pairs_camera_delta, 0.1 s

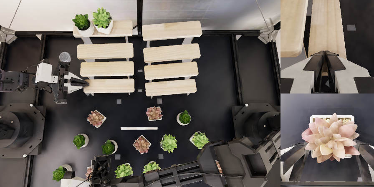R -154 294 634, -34 22 92, -4 -98 22, 57. L -209 -35 669, 92 6 38, 3 98 -21, 0. Camera 713, 0 -21 -98

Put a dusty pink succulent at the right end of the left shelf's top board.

R: position x=+0 y=+2 z=+5 rotation rx=-0.1 ry=-0.1 rz=+0.1 grip=+1 | L: position x=-3 y=+6 z=+6 rotation rx=-0.9 ry=-1.3 rz=+0.3
